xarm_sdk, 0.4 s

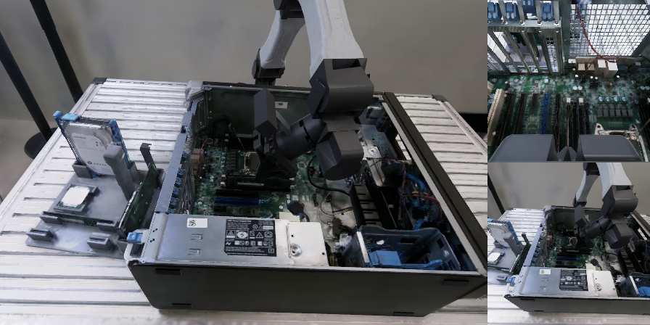R 371 110 61, 24 -69 -69, -94 -34 1, 1. Camera 738 188 489, -66 -21 -72, -36 93 6
arm.set_servo_cartesian([370.7, 110.3, 61.3, 179.2, -46.7, -69.5])
arm.set_gripper_position(13)

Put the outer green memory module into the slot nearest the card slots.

arm.set_servo_cartesian([369.3, 109.6, 51.2, 176.7, -47.2, -67.7])
arm.set_gripper_position(0)
